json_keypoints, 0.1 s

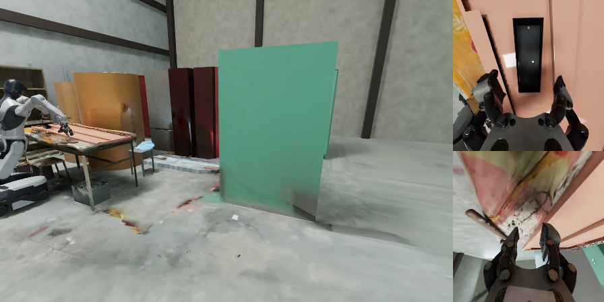R 237 -696 71, 12 -24 -96, 98 17 8, 44. L 561 440 143, 11 42 -90, 97 -26 0, 101. Camera -1482 -3700 657, 88 39 -28, 40 -92 0
{"right": {"points": [222.4, -666.3, 186.4, 205.5, -701.0, 68.3, 268.8, -690.3, 73.6]}, "left": {"points": [547.9, 389.6, 250.6, 619.5, 424.5, 142.4, 502.6, 455.8, 142.8]}}

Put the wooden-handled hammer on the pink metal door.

{"right": {"points": [198.5, -693.9, 184.4, 182.2, -731.0, 66.8, 246.6, -718.9, 72.4]}, "left": {"points": [547.8, 389.6, 250.4, 619.7, 424.4, 142.1, 502.3, 455.9, 142.6]}}
